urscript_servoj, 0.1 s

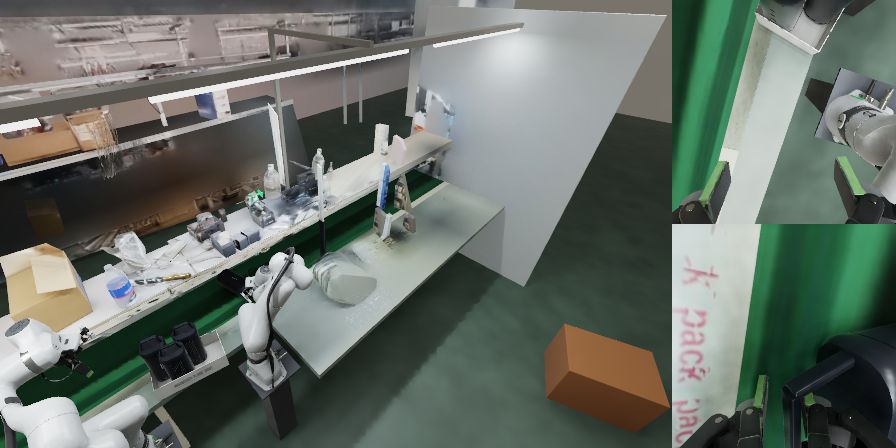R joints 68 -39 -122 -150 -70 171 -95, 401 -516 34, 39 14 -91, 88 22 41, 32. L joints -7 -63 8 -145 0 85 69, 228 303 424, 4 -13 -99, -94 -35 0, 91. Camera -933 38 1635, 58 -55 -60, -69 -72 0
servoj([1.1852, -0.6742, -2.1246, -2.6161, -1.2161, 2.9893, -1.6525]) # right
rq_move(165) # right
servoj([-0.1202, -1.0981, 0.1447, -2.5297, -0.0046, 1.4897, 1.2041]) # left
rq_move(1) # left

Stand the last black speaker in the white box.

servoj([1.2126, -0.6489, -2.1391, -2.5944, -1.2292, 3.0081, -1.6347]) # right
rq_move(254) # right
rq_move(0) # left
